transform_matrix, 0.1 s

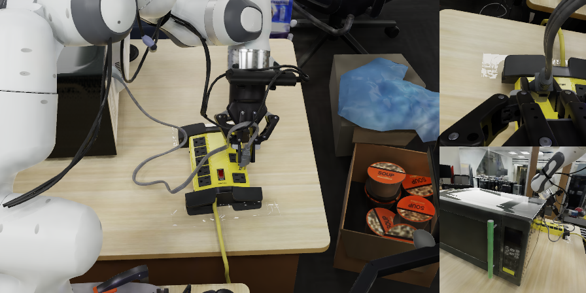R 357 -363 94, -68 6 -73, -7 99 15, 24. Camera -523 -258 1087, 68 -4 -74, -6 -100 0
matrix: -0.728 -0.069 -0.682 0.357 -0.154 0.986 0.064 -0.363 0.668 0.151 -0.729 0.094; gripper: 0.024

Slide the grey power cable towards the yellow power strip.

matrix: -0.731 -0.086 -0.677 0.348 -0.170 0.984 0.059 -0.360 0.661 0.159 -0.734 0.096; gripper: 0.000
